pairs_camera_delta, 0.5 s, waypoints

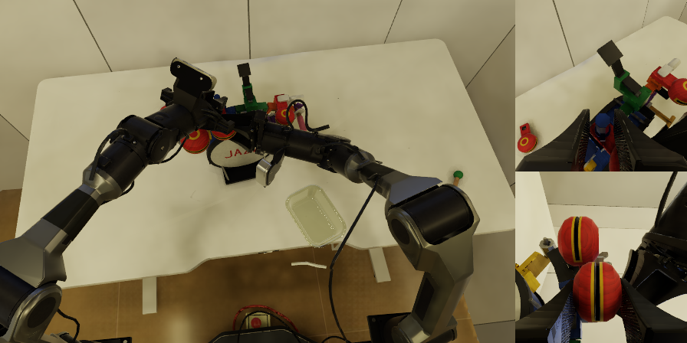R -62 -89 752, -96 -25 12, -1 -39 -92, 39. L -81 -140 736, 40 -42 81, 86 47 -18, 23. Camera 868, -1 -43 -90

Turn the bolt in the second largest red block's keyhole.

R: position x=+0 y=+0 z=+0 rotation rx=+0.0 ry=-0.1 rz=+0.0 grip=-39 | L: position x=-3 y=+4 z=+2 rotation rx=-0.3 ry=-0.2 rz=-0.8 grip=-8
